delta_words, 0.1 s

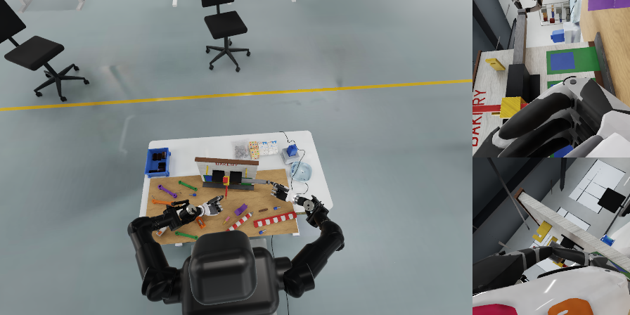R 190 1119 464, -82 -38 43, -8 81 58, 0, tips -23 132 185, -25 157 191, -32 130 140, -50 131 137, -69 135 136. L -75 1192 405, 74 -4 67, -4 99 10, 14, tips 24 129 188, 25 165 193, 33 132 138, 50 134 137, 68 137 134. Camera 1314, 0 87 49, 100 0 0

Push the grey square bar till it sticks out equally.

R left 8 tipaway 0i500500500 L right 0 tipaway 0 open 6t500500500i500500500
